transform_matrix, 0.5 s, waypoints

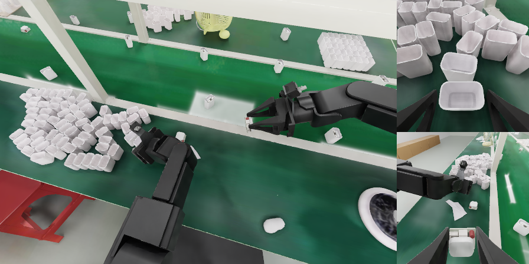R 481 -116 199, 0 94 -35, 100 1 1, 34. L 496 231 25, 42 71 -57, 86 -51 -1, 66. Base. Camera 218 24 593, 50 1 -87, 1 -100 0
right matrix: -0.014 1.000 -0.001 0.481 0.345 0.006 0.938 -0.116 0.938 0.013 -0.345 0.199; gripper: 0.034
left matrix: 0.300 0.857 0.419 0.496 0.486 -0.515 0.706 0.231 0.821 -0.008 -0.571 0.025; gripper: 0.066
base: 0.000 0.000 0.000

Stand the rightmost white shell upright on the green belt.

right gripper: 0.023
left matrix: 0.301 0.857 0.418 0.495 0.488 -0.515 0.705 0.231 0.819 -0.008 -0.573 0.025; gripper: 0.030
